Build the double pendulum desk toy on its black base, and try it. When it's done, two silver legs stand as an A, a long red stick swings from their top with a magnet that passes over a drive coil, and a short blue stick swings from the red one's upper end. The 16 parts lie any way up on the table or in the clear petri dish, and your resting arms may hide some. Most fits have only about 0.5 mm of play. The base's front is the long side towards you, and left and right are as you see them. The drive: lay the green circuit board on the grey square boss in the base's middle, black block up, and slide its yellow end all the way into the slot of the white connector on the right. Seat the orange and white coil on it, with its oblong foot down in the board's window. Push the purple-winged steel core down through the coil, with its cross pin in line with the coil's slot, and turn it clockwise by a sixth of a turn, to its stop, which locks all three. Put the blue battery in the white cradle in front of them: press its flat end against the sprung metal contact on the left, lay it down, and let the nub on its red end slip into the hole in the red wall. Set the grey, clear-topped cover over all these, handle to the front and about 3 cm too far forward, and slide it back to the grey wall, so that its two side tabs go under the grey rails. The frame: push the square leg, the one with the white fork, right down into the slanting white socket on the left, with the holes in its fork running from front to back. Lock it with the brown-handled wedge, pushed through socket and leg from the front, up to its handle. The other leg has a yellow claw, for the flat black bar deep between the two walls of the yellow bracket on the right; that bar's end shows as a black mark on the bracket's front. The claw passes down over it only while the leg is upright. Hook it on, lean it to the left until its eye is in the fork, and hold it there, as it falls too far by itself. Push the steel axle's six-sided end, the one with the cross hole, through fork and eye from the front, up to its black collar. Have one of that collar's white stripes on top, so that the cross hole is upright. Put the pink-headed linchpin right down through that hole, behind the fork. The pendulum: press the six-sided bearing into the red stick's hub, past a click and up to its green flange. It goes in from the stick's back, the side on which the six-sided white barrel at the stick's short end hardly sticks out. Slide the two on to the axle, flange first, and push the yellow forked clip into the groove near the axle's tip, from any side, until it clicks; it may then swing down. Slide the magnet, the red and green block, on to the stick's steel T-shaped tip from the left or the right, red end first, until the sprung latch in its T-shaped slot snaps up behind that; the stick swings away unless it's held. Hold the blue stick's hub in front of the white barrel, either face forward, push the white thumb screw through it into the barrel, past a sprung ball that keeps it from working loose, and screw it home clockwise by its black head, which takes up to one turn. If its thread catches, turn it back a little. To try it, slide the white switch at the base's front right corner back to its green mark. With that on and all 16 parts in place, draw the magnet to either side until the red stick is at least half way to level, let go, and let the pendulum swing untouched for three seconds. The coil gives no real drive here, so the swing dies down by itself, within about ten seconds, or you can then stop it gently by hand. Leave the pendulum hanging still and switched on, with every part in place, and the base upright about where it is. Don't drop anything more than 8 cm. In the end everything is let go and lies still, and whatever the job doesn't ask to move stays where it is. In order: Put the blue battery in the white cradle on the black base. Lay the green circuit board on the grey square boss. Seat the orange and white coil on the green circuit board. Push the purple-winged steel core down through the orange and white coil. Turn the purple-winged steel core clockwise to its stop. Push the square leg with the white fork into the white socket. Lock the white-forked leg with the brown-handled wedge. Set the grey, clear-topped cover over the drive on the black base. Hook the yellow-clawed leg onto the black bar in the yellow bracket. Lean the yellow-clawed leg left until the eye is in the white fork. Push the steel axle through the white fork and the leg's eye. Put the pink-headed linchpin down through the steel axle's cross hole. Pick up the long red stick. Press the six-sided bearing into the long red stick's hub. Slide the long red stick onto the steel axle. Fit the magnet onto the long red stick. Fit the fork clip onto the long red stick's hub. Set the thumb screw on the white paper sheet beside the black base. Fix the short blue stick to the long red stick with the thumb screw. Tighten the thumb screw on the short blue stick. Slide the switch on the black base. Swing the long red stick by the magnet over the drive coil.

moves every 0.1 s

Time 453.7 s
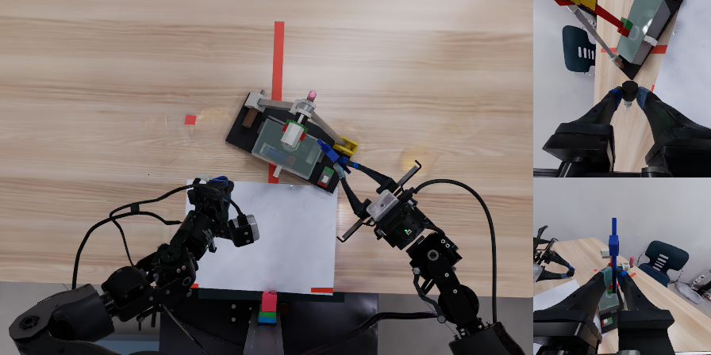C585 R523733281429506571569484570005e581718195 L479771273535562570511572431022e418717213

R487477504510493503495 L501493497507508500490
R484472504512491503495 L503488498511511499490
R488477504509493503495 L501492497507507499490
R487485496507495502495 L501493497507508500490
